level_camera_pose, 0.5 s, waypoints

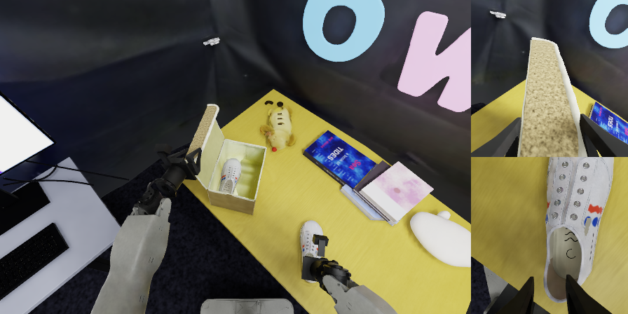R 257 879 114, -1 95 30, 99 5 -14, 29. L -138 627 416, 38 15 91, 86 -43 -29, 51. Base. Camera 996, 0 85 53, 100 0 0
R564720278499595530599505486029 L466657354538515591586457471051 B500500500

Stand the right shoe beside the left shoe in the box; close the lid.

R563730281503596526599501485030 L466657354539515591586457471011
